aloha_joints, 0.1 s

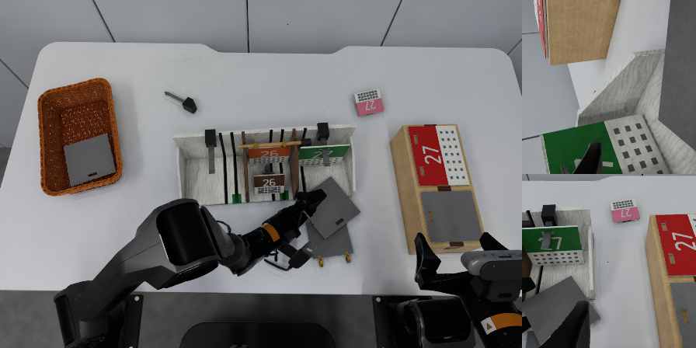R joints 4 -2 -28 -5 63 2, 113 -309 291, 87 2 -48, 1 -100 -1, 100. L joints -67 133 -47 -13 -62 94, 238 -118 60, 57 -74 -35, -21 27 -94, 99. Camera -5 3 877, 37 -1 -93, 0 -100 1
[-1.177, 2.319, -0.828, -0.221, -1.081, 1.635, 0.99, 0.068, -0.042, -0.488, -0.086, 1.100, 0.041, 1.00]

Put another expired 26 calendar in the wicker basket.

[-1.173, 2.321, -0.849, -0.219, -1.039, 1.645, 1.00, 0.068, -0.042, -0.488, -0.086, 1.100, 0.041, 1.00]
